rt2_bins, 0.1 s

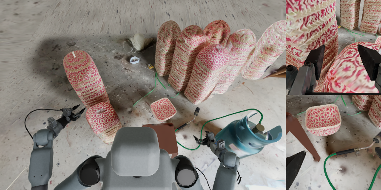R 295 -449 375, 75 31 -59, 37 -93 -2, 101. L 423 413 557, 83 -46 -31, -48 -88 0, 51. Camera -94 -25 1537, 53 0 -85, 0 -100 0

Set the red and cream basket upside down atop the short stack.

0 128 128 128 128 128 128 0 139 108 129 124 125 129 129
